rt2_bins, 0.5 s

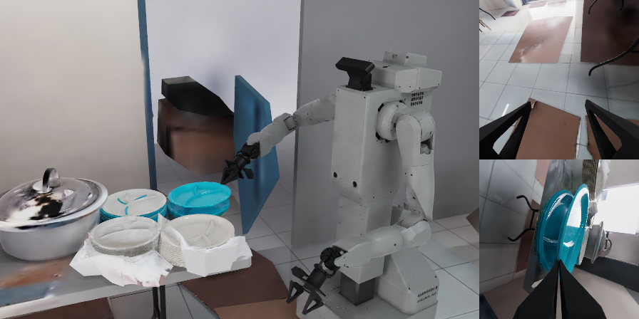R 551 -318 88, 83 25 -50, 48 13 87, 2. L 596 285 -155, 78 8 -62, -2 -99 -15, 89. Base. Camera 1518 1412 922, -49 -80 -34, -85 52 0

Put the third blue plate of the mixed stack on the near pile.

0 121 131 120 128 129 128 255 128 128 128 128 128 128 3 128 128 128
